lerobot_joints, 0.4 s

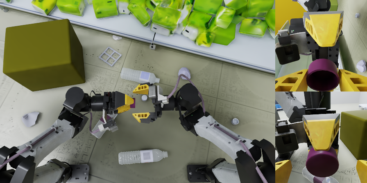R joints 31 87 39 45 -59 -1, 246 7 241, 0 100 -2, 100 0 -3, 79. L joints -26 83 34 49 64 89, 244 27 245, 1 -100 0, -1 0 -100, 35. Camera 58 -1 893, 34 0 -94, 0 -100 0
{"right_j1.pos": 31.1, "right_j2.pos": 87.0, "right_j3.pos": 38.9, "right_j4.pos": 45.2, "right_j5.pos": -58.6, "right_j6.pos": -0.7, "right_grip.pos": 84, "left_j1.pos": -25.7, "left_j2.pos": 83.0, "left_j3.pos": 34.4, "left_j4.pos": 48.8, "left_j5.pos": 64.1, "left_j6.pos": 88.8, "left_grip.pos": 38}

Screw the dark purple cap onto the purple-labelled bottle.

{"right_j1.pos": 31.6, "right_j2.pos": 87.5, "right_j3.pos": 39.7, "right_j4.pos": 46.1, "right_j5.pos": -58.1, "right_j6.pos": -0.5, "right_grip.pos": 85, "left_j1.pos": -25.7, "left_j2.pos": 83.0, "left_j3.pos": 34.4, "left_j4.pos": 48.8, "left_j5.pos": 64.1, "left_j6.pos": 88.8, "left_grip.pos": 24}
